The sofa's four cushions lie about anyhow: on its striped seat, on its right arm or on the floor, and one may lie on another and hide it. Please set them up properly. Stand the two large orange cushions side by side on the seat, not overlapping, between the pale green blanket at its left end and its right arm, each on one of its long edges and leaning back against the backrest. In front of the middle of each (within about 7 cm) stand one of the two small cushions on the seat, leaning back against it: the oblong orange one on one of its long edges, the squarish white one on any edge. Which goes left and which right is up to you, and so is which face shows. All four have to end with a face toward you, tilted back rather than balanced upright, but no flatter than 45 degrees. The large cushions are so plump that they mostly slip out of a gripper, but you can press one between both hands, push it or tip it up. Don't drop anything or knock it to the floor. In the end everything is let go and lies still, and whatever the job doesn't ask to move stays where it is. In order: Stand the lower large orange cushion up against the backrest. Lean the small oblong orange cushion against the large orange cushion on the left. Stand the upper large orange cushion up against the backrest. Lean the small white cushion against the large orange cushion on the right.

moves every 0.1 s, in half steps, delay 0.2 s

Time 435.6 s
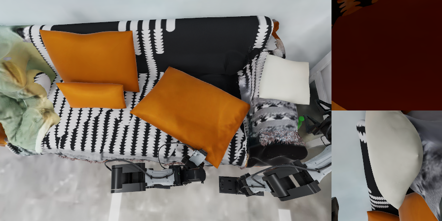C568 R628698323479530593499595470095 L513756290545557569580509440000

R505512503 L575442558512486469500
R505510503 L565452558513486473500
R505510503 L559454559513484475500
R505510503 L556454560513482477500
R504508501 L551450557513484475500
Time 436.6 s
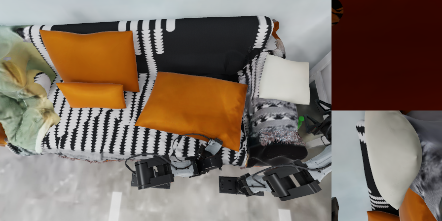C568 R628699323479529593499595470095 L533754302544553573584505445000

R502506502 L523456540512486479500
R502504502 L521456543512486479500
R502504502 L521456543512484479500
R502504502 L518458539512486479500
R502504502 L513458534512486481500
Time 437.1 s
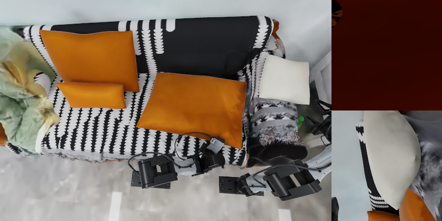C568 R628699323479529593499595470095 L535754304544552573584505446000

R502504502 L509458531512486481500
R502504502 L507458531512486481500
L507458531512486481500
L506458529512486481500
L506458529512486481500
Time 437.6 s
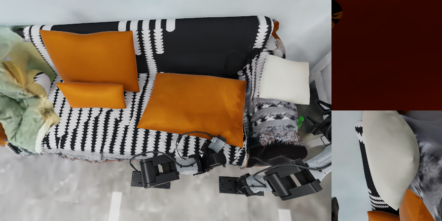C568 R628699323479530593498595469095 L537754305544552573584505447000

L506458529512486481500
L506458529512486481500
L506458529512486481500
L506458529512488481500
L503464526511488483500
L502472518510490488500
L501478514508492490500
L501480512507494492500
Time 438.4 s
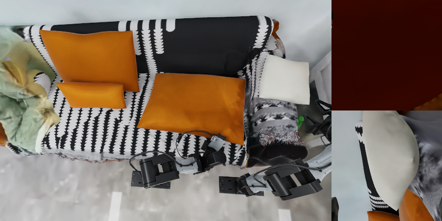C568 R628699323479530593498595469095 L537752307544549576586502449000

L500480510507494492500
L502482510505494493500
L502482510505494493500
L502482510505494493500
L500484508505494493500
L500484508505494493500
L499486506505496495500
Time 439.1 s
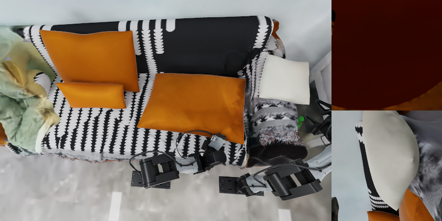C568 R628699323479530593498595470095 L538751308544547576586501450000

L499486506505496495500
L499486506505496493500
L499486506505496493500
L499486506505496495500
L499488506505496495500
L499488506505496495500
R501514514504500499500 L483512497509490492500
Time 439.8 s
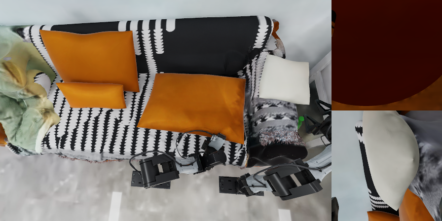C568 R628699323479530593498595470095 L538751308544547577587501450000

R502530528507500496500 L467536491512484491500
R502530528505500497500 L463540489511484492500
R507524533507502494500 L444546487511482494500
R515520540511504492500 L438534488514480487500
R510526547509504494500 L424532489514478487500
R509524551505504495500 L416530491510478490500
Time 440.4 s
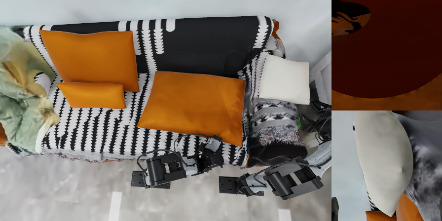C568 R627705327478527594500596473095 L532757309537541583591503458000

R511512553503506493500 L425514502508482488500
R509514553501508494500 L435508510506486489500
R507522554497510496500 L452498522504492491500
R507526554496512499500 L462488535503496493500
R506532550494512501500 L477462536504500497500
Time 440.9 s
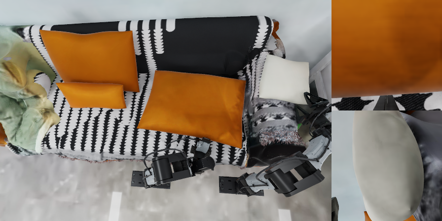C568 R626707336476522594503597478095 L520760310529534590595502469000

R508536547493512504500 L490440529504506499500
R512538536491512504500 L498432519504510497500
R514540526489512506500 L498424519506510499500
R513540516489512506500 L498428519505510503500
R515540511489512506500 L500428520505510505500
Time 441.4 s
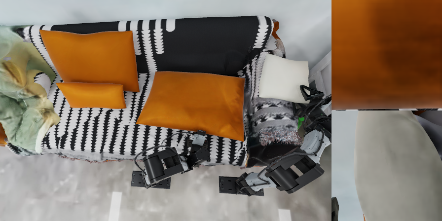C568 R624707345476520595506598481095 L515751319524529593597498475000

R513540512489512504500 L505418523507510503500
R512540510489510504500 L512410528508510498500
R512540510489510504500 L516408529508510498500
R512540508489510504500 L517406533509510496500
R512540508489510504500 L518406535509512496500
